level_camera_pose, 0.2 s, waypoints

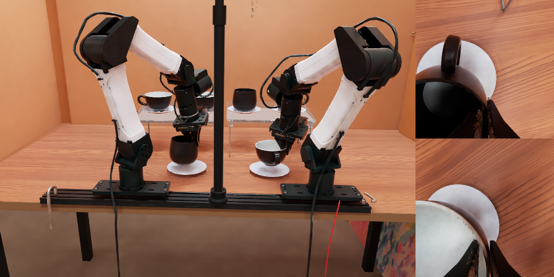R 249 356 990, 4 95 30, 85 12 -51, 8. L -35 339 1017, 19 96 21, 96 -14 -25, 7. Camera 443, 0 31 95, 100 0 0
R562589497504595530585512449008 L491585504519596521596486475007

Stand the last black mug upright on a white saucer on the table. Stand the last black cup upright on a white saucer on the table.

R562591498505595531584513447000 L492586505521595524595486471000
